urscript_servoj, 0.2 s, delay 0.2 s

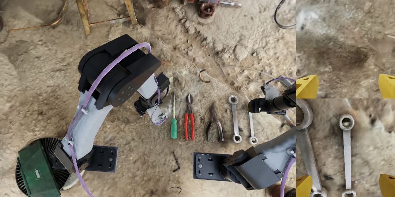R joints -47 149 70 -9 0 -45, 252 -496 109, 4 -4 -100, -2 -100 4, 74. L joints -40 138 53 -5 0 103, 228 40 136, -1 0 -100, -60 80 1, 64. Camera 57 2 876, 27 6 -96, 6 -100 -4
servoj([-0.8130, 2.5975, 1.2274, -0.1507, -0.0032, -0.7940]) # right
rq_move(52) # right
servoj([-0.6988, 2.4163, 0.9333, -0.0953, -0.0035, 1.7993]) # left
rq_move(80) # left

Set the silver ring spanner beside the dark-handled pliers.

servoj([-0.8664, 2.6110, 1.4469, -0.4166, -0.0035, -0.8769]) # right
rq_move(78) # left
